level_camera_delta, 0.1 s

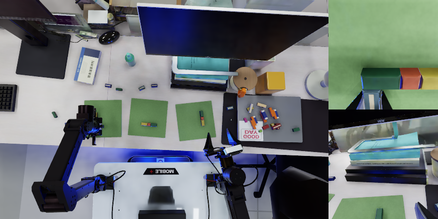R 260 803 -28, -21 8 97, 97 16 19, 88. L -302 943 1, 1 100 0, -1 0 100, 15. Camera 958, 3 100 9, 100 -3 0

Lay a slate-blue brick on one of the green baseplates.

R500500500 L500502501500500500514
